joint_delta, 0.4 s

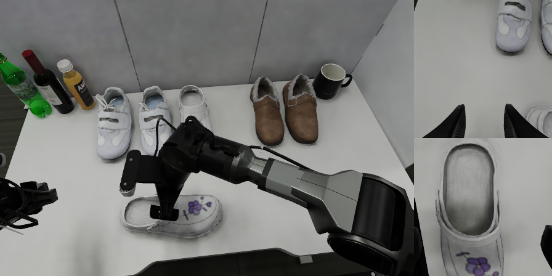R joints 59 122 -106 7 65 -28, 239 123 166, 4 31 -95, 99 -12 0, 101. L joints 24 48 -41 -15 51 22, 228 355 251, 61 6 -79, 11 -99 1, 32. Camera 26 43 712, 53 -5 -84, -9 -100 0

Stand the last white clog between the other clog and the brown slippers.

R509492515508478489501
